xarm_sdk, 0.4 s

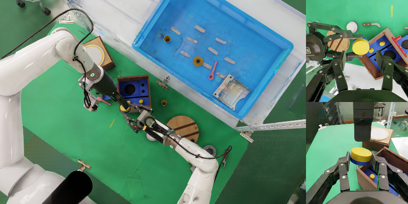R 403 59 261, -2 93 -38, 100 0 -6, 43. L 407 83 305, -5 -42 -91, 0 91 -42, 62. Camera 329 -141 1539, 13 10 -99, 60 -80 0
right.set_servo_cartesian([403.0, 58.9, 261.1, -171.2, -67.6, 81.9])
right.set_gripper_position(394)
left.set_servo_cartesian([406.7, 83.1, 305.4, -155.3, -2.4, 178.7])
left.set_gripper_position(560)

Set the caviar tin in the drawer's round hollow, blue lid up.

right.set_servo_cartesian([404.9, 58.2, 262.8, -118.9, -38.8, 20.3])
right.set_gripper_position(268)
left.set_servo_cartesian([427.8, 77.8, 343.3, -165.7, 8.5, 171.7])
left.set_gripper_position(565)
